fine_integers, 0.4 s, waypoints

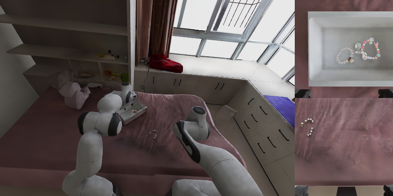R 337 -280 356, 4 2 -100, -1 -100 -2, 78. L 673 185 227, -2 -1 -100, 68 -73 -1, 74. Camera -111 -7 1148, 71 1 -71, 4 -100 3
33709,-27964,35596,-31237,121,-575,7770,67334,18505,22720,29237,11448,-390,7419

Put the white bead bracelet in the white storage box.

33711,-27966,35598,-31237,122,-577,7770,67778,18583,22665,29263,11506,-51,7765
